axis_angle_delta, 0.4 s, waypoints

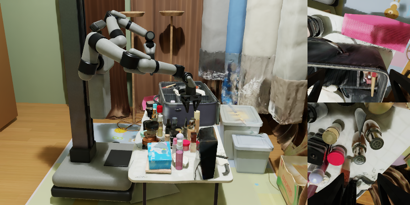R 525 -108 190, 5 -8 -100, 86 50 1, 46. L 240 409 263, 1 0 -100, -26 97 -1, 90. Camera 494 -1752 829, -10 93 -34, 99 11 0

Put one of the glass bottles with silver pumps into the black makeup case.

right position: 0.2 -0.5 -0.5; rotation: -0.02 -0.05 -1.00 9.9; gripper: 4.7
left position: 0.0 0.0 0.0; rotation: -0.12 -0.68 -0.72 0.1
